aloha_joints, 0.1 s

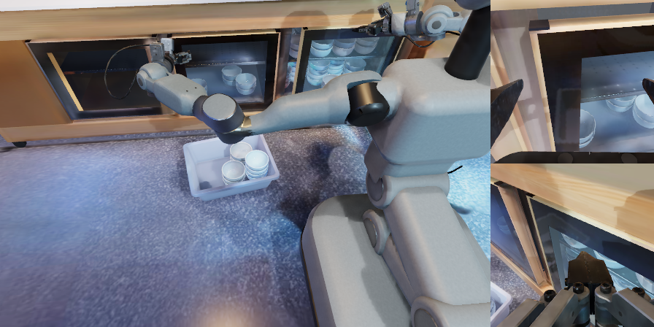R joints -132 -39 98 116 106 -12 19, 574 6 624, 68 61 -41, 67 -74 0, 0. L joints 41 -14 -18 -43 -64 3 52, 589 730 567, 96 -18 -22, -18 -98 0, 100. Camera -556 560 1198, 63 -6 -77, -10 -100 0
[0.723, -0.250, -0.306, -0.754, -1.125, 0.053, 0.908, 0.99, -2.304, -0.675, 1.718, 2.019, 1.845, -0.213, 0.328, 0.00]

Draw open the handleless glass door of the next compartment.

[0.549, -0.313, -0.248, -0.678, -1.017, 0.075, 0.936, 1.00, -2.304, -0.675, 1.718, 2.019, 1.845, -0.213, 0.328, 0.00]
